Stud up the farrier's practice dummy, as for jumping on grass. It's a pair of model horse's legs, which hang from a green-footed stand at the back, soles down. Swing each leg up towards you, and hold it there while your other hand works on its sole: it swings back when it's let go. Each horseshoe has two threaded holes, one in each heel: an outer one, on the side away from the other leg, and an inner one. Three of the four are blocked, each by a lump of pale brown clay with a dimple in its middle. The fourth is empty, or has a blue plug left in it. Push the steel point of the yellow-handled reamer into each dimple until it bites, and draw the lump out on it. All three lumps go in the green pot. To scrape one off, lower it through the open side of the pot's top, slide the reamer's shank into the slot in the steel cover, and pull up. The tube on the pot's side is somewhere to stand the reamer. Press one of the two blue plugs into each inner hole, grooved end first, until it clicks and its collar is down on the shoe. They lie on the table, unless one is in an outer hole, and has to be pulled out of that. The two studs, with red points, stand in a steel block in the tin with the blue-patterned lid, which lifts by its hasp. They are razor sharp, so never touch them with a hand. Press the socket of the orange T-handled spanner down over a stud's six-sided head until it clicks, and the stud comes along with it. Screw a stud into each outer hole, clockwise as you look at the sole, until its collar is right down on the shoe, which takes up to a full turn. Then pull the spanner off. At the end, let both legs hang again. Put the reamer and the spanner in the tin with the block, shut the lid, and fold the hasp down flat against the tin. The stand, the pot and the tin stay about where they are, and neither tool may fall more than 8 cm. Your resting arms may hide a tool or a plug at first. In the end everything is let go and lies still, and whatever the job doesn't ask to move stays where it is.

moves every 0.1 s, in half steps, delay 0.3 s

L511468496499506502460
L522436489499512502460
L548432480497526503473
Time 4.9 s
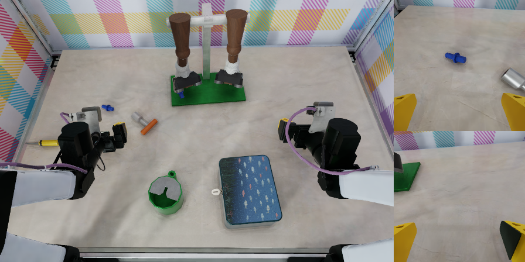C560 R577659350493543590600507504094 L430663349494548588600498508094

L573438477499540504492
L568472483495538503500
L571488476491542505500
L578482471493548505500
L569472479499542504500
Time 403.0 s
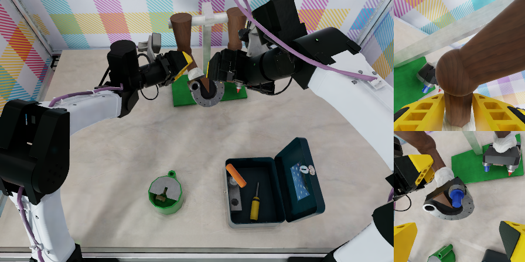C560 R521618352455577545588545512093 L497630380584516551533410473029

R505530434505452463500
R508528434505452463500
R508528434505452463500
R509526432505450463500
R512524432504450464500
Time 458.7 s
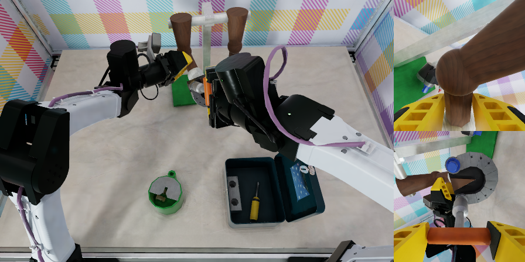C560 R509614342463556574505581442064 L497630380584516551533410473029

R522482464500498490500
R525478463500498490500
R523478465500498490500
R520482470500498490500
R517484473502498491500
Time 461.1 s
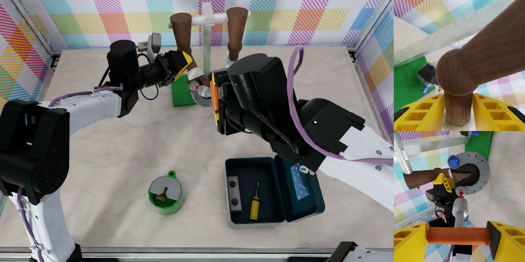C560 R513609335462557573507580441064 L497630380584516551533409473029

R505498504502502494500
R505496504
R505496504
R502496504
R502494504
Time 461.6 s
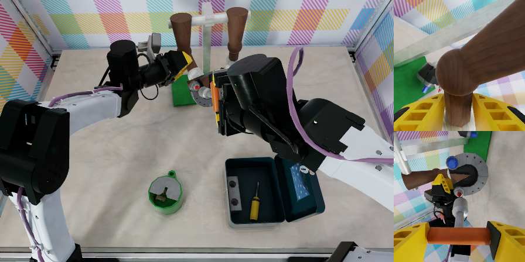C560 R513610335462558573508580441064 L497630380584516551533409473029

R502494504
R509496486501500493490
R517498470497498487490
R522520461491498477490
R527544457487496466490
R530562460481496456490
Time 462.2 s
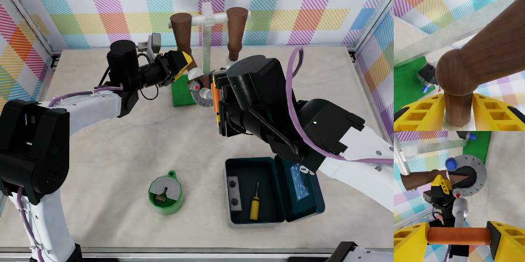C560 R513610334463559572510580440064 L497630380584516551533409473029

R534572458479494449490
R537574458479494447490
R540576458477494445490
R544576459477492443490
R547572458476492441490
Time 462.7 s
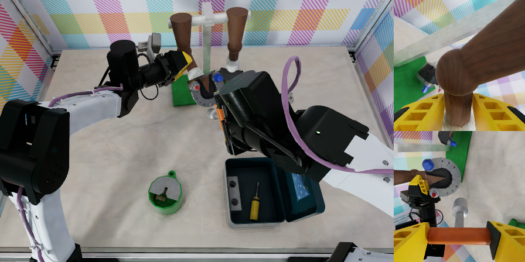C560 R517617325472570565527571435064 L497630380584516551533409473029

R553564458478490441490
R554558456480490439490
R560554456478490438490
R562550455479488437490
R567544456479488437490
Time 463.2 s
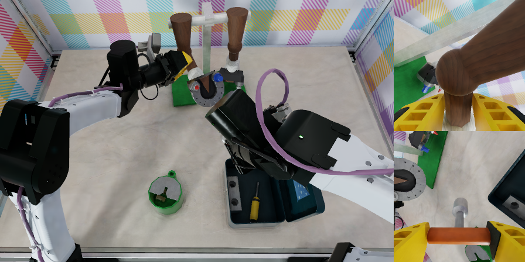C560 R522626316489583555549553430064 L497630380584516551533409473029

R569536456479486437490
R572530456479486434490
R573524459479484434490
R564534469483488442490
R556544479487492453490
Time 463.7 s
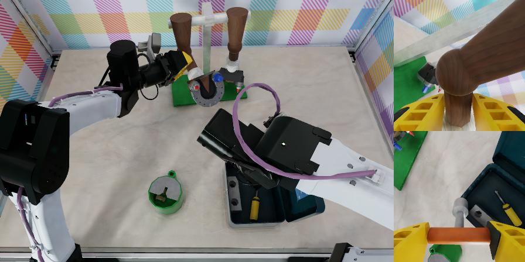C560 R530632308508588546567530432064 L497630380584516551533409473029

R549552488491496464490
R544560490491498467490
R535556495493498474490
R526548500496498479490
R523546503497500482490
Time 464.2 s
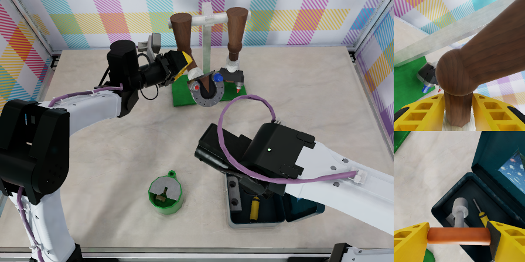C560 R536636304522588542575512435064 L497630380584516551533409473029

R523542503497500482490
R524540502497500482490
R524542499497500482490
R526542500495502481490
R526536500495502481490
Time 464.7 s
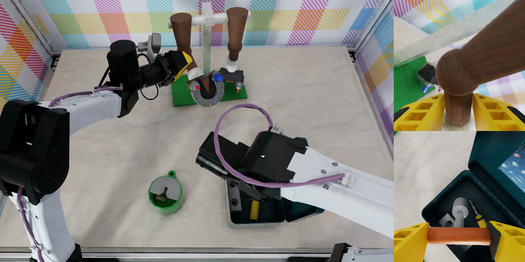C560 R536641304523588541576510436064 L497630380584516551533409473029

R526530500495502481490
R528528497495502481490
R531526497495502481490
R531526497495502481490
R531526497495502481490
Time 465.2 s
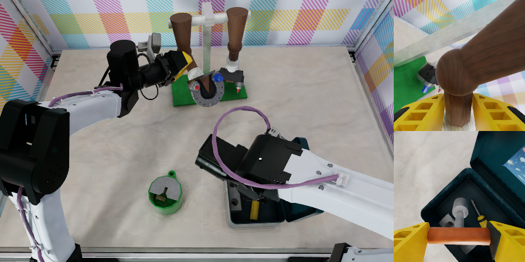C560 R536644304522588542576511436064 L497630380584516551533409473029

R531524497495502481490
R531524497495502481490
R531524497495502481490
R531524497495502481490
R531524497495502481490
R531524497494502479490
R525520497495502481490
R521512499496502486490
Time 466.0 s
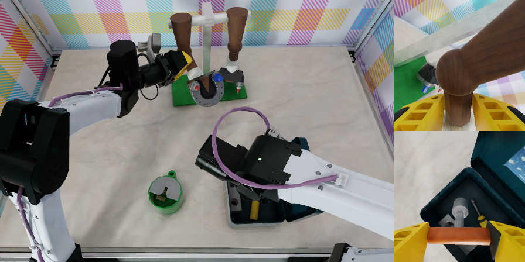C560 R536644304522588542576511436064 L497630380584516551533409473029

R520506498497502487490
R521506496496502489490
R521506496498502490490
R519506495496502489490
R519506495496502489490
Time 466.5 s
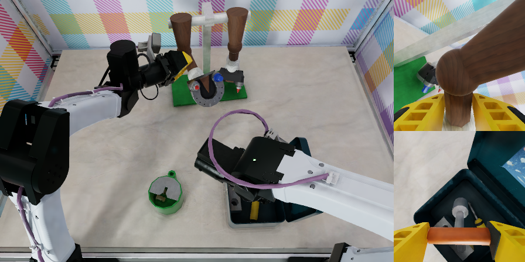C560 R537646304526587541577507436064 L497630380584516551533409473029

R518506497498502490490
R518506497498502490490
R518506497498502490490
R518506497498502490490
R518506497498502490490
R517506495496502492490
R514504496496502492490
R511502496497502495490
R511502496497502495490
R508502496
R508500496
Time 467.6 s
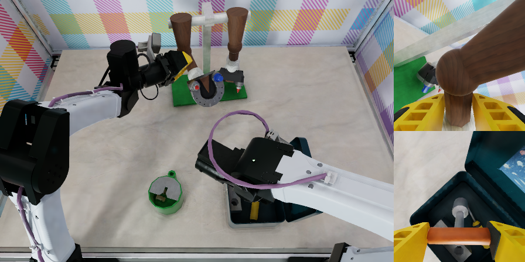C560 R538647304528587541577506436064 L497630380584516551533409473029

R508500496
R508500496
R507500498
R507500498
R507500498
R509514502498502496509
R508528506
R507540511501500496500
R497544516
R489538517
R485532516506500505500
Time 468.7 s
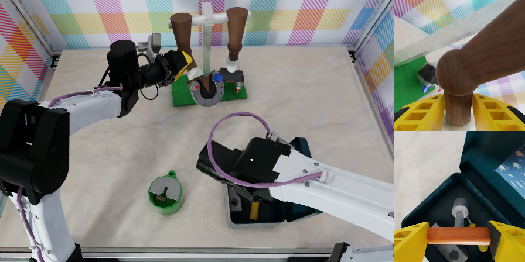C560 R540649304532586539576501435064 L497630380584516551533409474029

R484530513506500505500
R486528511505500507500
R487520510503500505500
R482514506505500507500
R479512501503500505500
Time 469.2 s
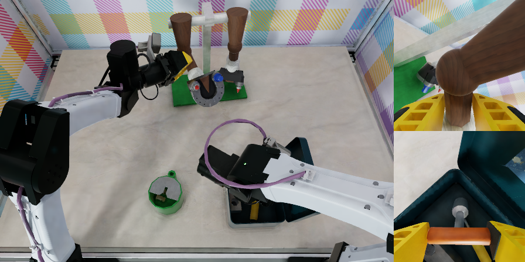C560 R541657305534586539576499435064 L497630380584516551533409474029

R478512498503500505500
R478512495
R476512491503500505500
R473514488502500507500
R473514488502500507500
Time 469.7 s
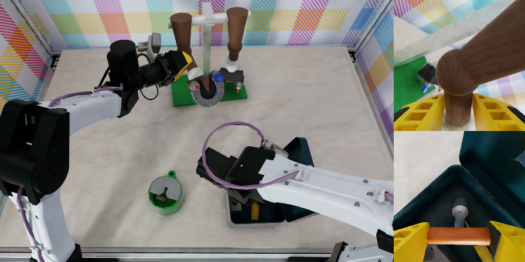C560 R541659305534585540576500435064 L497630380584516551533409474029

R476514488501502508500
R478514489498502509500
R479514491497500510500
R479514491495500509500
R479514491495500509500
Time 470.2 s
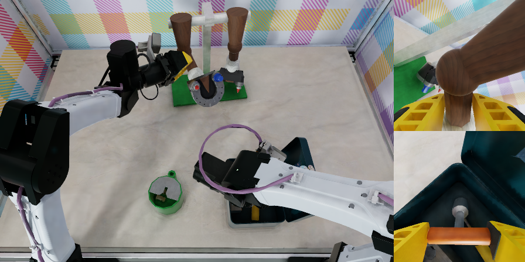C560 R540659305535584542576500435064 L497630380584516551533409474029

R479514491495500509500
R479514491497500510500
R479514491497500510500
R479514491495500509500
R479514491495500509500
R479514491495500509500
R479514491495500509500
R479514491497500510500
R481512492497500510500
R482512490495500509500
R481512492495500509500
R481512492495500509514
R481512492495500509513
R485510493496500507507
R491502495
R495500496
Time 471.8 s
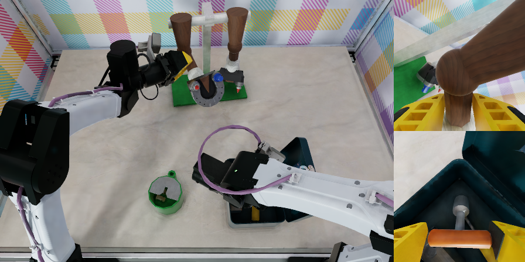C560 R539660304534584541576501435073 L497630380584516551533409474029

hold
hold
hold
hold
hold
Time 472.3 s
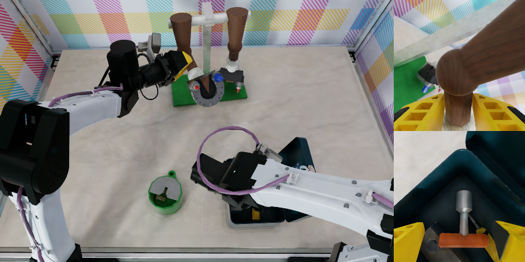C560 R537661304532586540576502435076 L497630380584516551533409474029

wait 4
R497468495 L499504502515502507490
R493440489 L499508504528500513490
R490412487 L496512507540500520490
R489392486 L495516509549500525490
R497390485502498501460 L496516512555500527490
R505398484500492497460 L493516515561500529490
R515416491497478497460 L493516518563500531490
R517426501497464497462 L492514522566500530490
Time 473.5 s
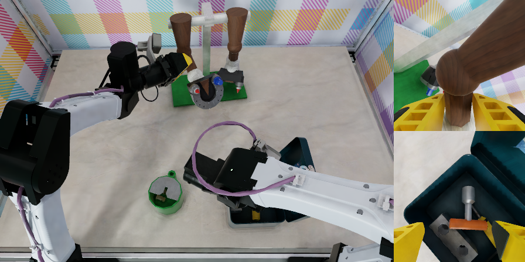C560 R533651303530586542577504436067 L497631380583515553538414465029

R521432509494452498473 L492514522567500532490
R520436516494444498500 L492512522568500530490
R528440526491442498500 L493510525570500531490
R527442530491438498500 L493508525571500530490
R527444530491436498500 L493508525571500530490
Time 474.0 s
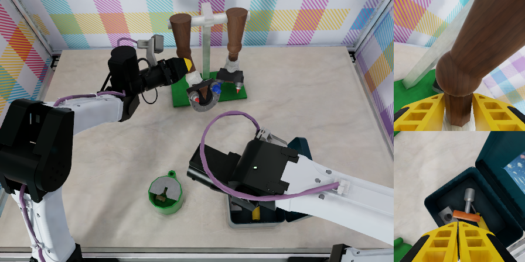C560 R534638302521587545586505450000 L496633381582513555548432445029

R526444529493434499500 L491506526571500530490
R527444527494432501500 L491504526572500528490
R530440527496432502500 L493502528572500528490
R529438524499430504500 L493500528574500530490
R530438520501428506500 L492496529574500530490
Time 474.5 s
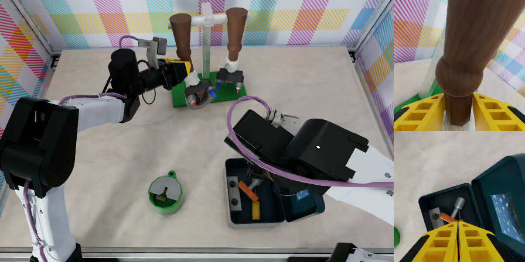C560 R543631305511590542598498479000 L495634383581510557555456429029

R533442514501428506500 L492494529574500530490
R534444509503426505500 L492492529575500528490
R533448501503426505500 L492492529571500527490
R532452495506424505500 L493490528568500524490
R530456491509424508500 L493488528565500522490
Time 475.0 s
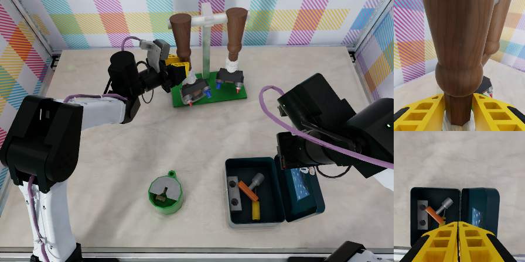C560 R552625309497593537599499513000 L494635385581506558559485420029

R527458489511424509500 L493488528563500521490
R521462486514424509500 L494486523556498517490
R519464487515424510500 L495488522547498512490
R514472486518424512500 L495488522541496510490
R514478486520426514500 L496488520539496509490
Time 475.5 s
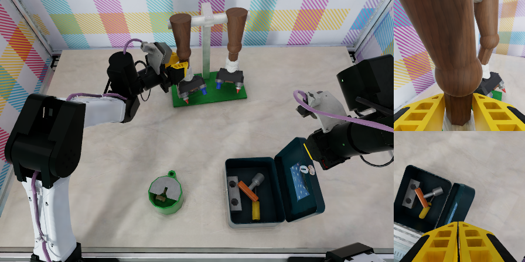C560 R563622309484594530589501546000 L493635387582503557557507418029

R508488484520426514500 L496488520538498508490
R505498481519426515500 L496488520538498508490
R501516477514426514500 L496488520536498506490
R499530473510426516500 L496488520536498506490
R496544473507432516500 L496488520536498506490
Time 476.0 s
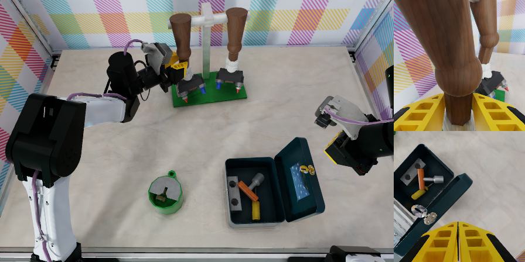C560 R569621306470592526566501575000 L493635387582502557557511418029

R493550474507438516500 L496488520536498506490
R488532483507454516500 L496488520536498506490
R488528493509468515500 L496488520535498508490
R490526500508480512500 L496488520535498508490
R492528501508488512500 L499488517532496505490
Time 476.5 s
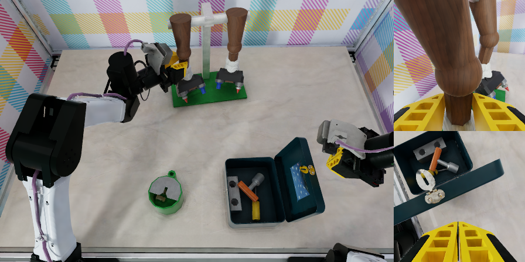C560 R572630301458590513534502594000 L493634387582502557557511418029

R494524511510494510500 L499488517527494504490
R495516516512496510500 L499488517527494504490
R496512517512498510500 L497488516527494504490
R495508516511500509500 L497488516527494504490
R495508516511500509500 L497488516527494504490
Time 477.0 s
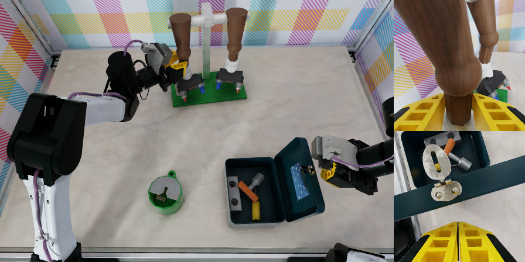C560 R571638298455589506523505597000 L492634387583501556556515418029

R496508515511500509500 L499488517527494504490
R494508513511500509500 L499488517527494504490
R494502513511500509500 L497488516524494502490
R494494513511500509500 L497488516522494502490
R494490513511500509500 L497488516522494502490
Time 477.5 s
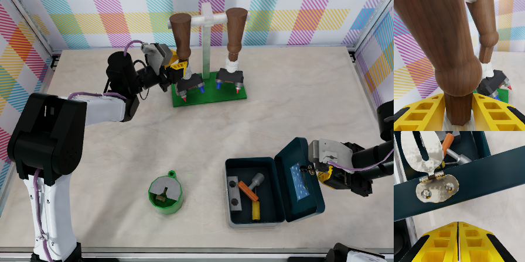C560 R571642299455589507523504597000 L492634388583501556555517418029

R494488513509500508500 L497488516520494501490
R494488511508500509500 L497488516520494501490
R494488511508500509500 L497488516519494502490
R494488511508500509500 L497488516519492502490
R494488511508500509500 L497488516519492502490
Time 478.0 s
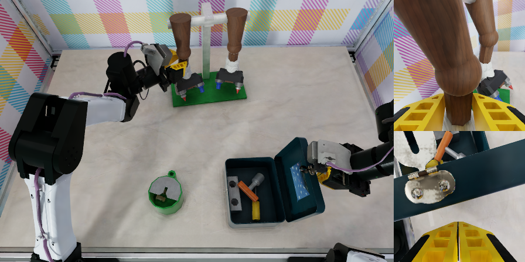C560 R571643299455589507523504597000 L492634388583500556555518419029

R494488511508500509500 L495488516519492502490
R494488511508500509500 L495488516519492502490
R495490509508500506500 L495488516519492502490
R496492507506500505500 L496488515519492502490
R498494506505500504500 L495488516519492502490
R499494504 L496488515517492501490
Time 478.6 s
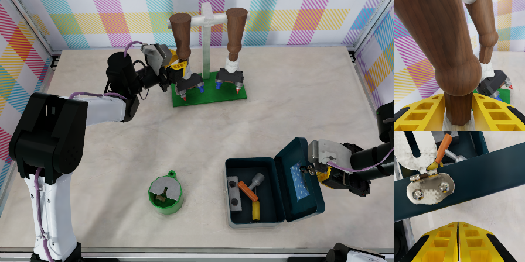C560 R571643299453588508523503597000 L492634388583500556555518419029

R499496504 L496488515516492500490
R499496504 L496488515516492500490
R500496503 L496488515514492501490
R500496503 L495488516514492501490
R500496503 L496488515514492501490
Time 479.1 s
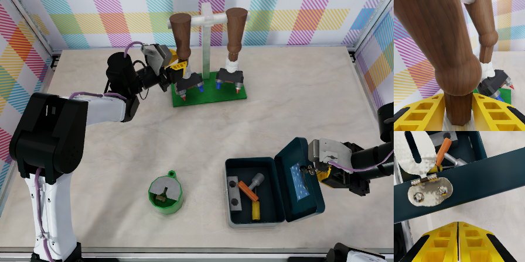C560 R570642300452587509523502597000 L492634388583499556555520419029

R500496503 L496488515514492501490
R500496503 L496488515514492501490
R500496503 L496488515514492501490
R500496503 L496488515514492501490
R500496503 L496488515514492501490
R500496503 L496488515513494500490
R500498503 L497488513511494499490
L497488513510494498490
L497488513508494499490
R482486500 L494472508508494499490
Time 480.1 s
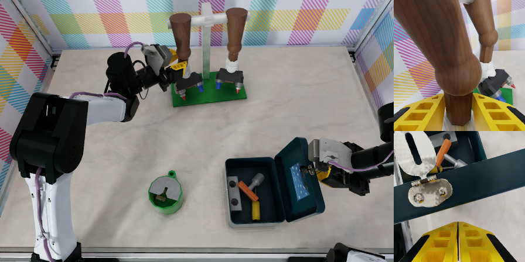C560 R570642300451587510523502597000 L492634388583499556555522419029

R462474500 L491456505508494499490
R443464500501500496500 L492456506508494499515
R435460501501502493500 L493458505508492499515
R436468502499506489500 L493458505508492499513
R441478503497512485500 L493456505511492499500
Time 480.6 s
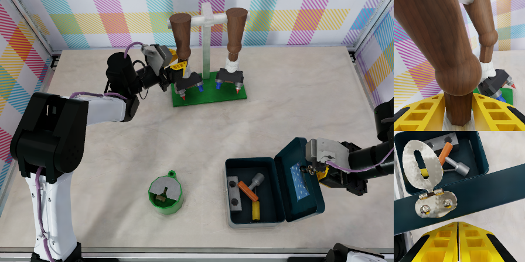C560 R567641300451587509521501598000 L492634388583498556554522419029

R441490506495514481500 L483454499511494499515
R441494509496516479500 L474454491511494499515
R441502512498516480500 L455452476511494499507
R443510516499516479500 L436450461511494499500
R444522521499516479500 L426440452514494499500
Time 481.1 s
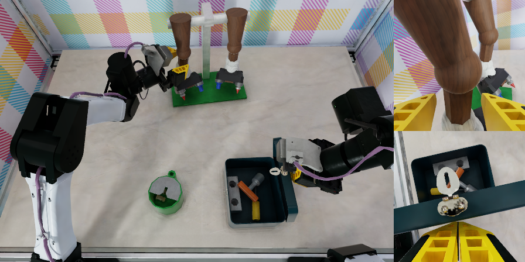C560 R552636298456589505516502599000 L492635388583500556554521419053

R443528523502516478500 L428426452520496498500
R446534525504516480500 L466426434515502504472
R450534526505516481500 L499434416507508511472
R464526528507514485500 L514442426504508511486
R470528527509512486500 L526460423500510516500
